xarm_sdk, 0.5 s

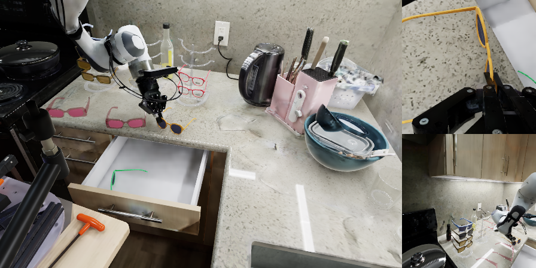R 554 -232 35, -33 -49 -81, -93 32 18, 5. Camera -165 -603 613, 75 22 -63, 32 -95 5
arm.set_servo_cartesian([554.1, -231.7, 34.7, 167.2, -34.3, -101.8])
arm.set_gripper_position(45)

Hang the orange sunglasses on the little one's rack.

arm.set_servo_cartesian([564.2, -231.6, 114.1, 167.7, -33.5, -100.9])
arm.set_gripper_position(3)
